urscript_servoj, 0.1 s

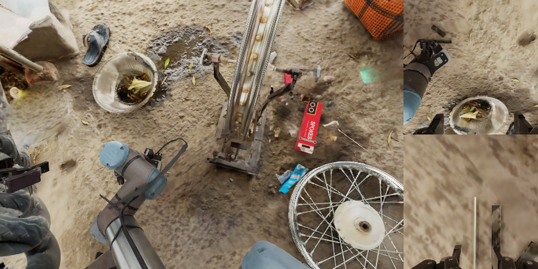R joints -28 -121 -92 -58 90 -24, 422 206 40, 0 -1 -100, -100 5 0, 40. L joints -44 -53 -110 -86 72 42, 366 367 421, 47 3 -88, -2 100 2, 87. Camera 364 -80 845, 28 11 -95, 15 -99 -8
servoj([-0.4906, -2.1178, -1.6059, -1.0059, 1.5682, -0.4261]) # right
rq_move(139) # right
servoj([-0.7655, -0.9244, -1.9122, -1.5075, 1.2521, 0.7380]) # left
rq_move(2) # left

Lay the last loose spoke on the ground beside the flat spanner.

servoj([-0.4918, -2.1157, -1.6029, -1.0084, 1.5682, -0.4274]) # right
